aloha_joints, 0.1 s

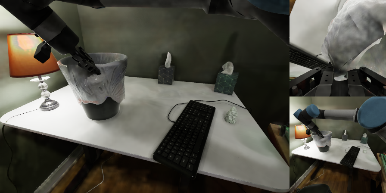R joints -173 -37 34 -68 -124 -38, 753 87 258, -20 -58 -79, 79 -57 22, 13. Camera 367 424 389, 44 -78 -44, -88 -48 0
[-3.024, -0.649, 0.591, -1.184, -2.158, -0.662, 0.15]

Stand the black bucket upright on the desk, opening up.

[-3.022, -0.644, 0.591, -1.179, -2.160, -0.658, 0.59]
